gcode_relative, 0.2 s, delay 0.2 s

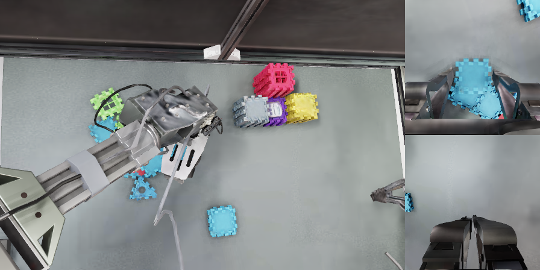R 133 -256 105, 8 43 -90, 2 -90 -43, 0. L 227 85 24, -18 -6 -98, -92 37 15, 54. Camera 144 192 713, 16 -20 -96, -5 -98 20

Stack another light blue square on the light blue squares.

T2 G91 G1 X-0.3 Y-0.1 Z0.2 A0.0 B0.0 C0.0 S55.2
